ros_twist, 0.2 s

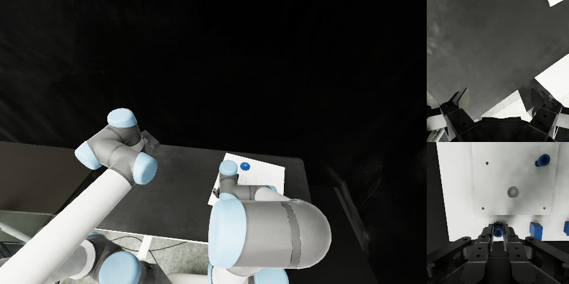R 359 -108 39, 0 0 -100, -27 -96 0, 13. L 336 247 307, 3 0 -100, -68 -74 -2, 85. Camera -127 -43 964, 70 1 -71, 3 -100 3

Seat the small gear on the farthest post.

right_twist: {linear: {x: 0.000, y: -0.003, z: 0.038}, angular: {x: 0.00, y: 0.00, z: 0.00}}
right_gripper: {position: 0.027}
left_twist: {linear: {x: 0.000, y: 0.000, z: 0.000}, angular: {x: 0.00, y: 0.00, z: 0.00}}
left_gripper: {position: 0.085}
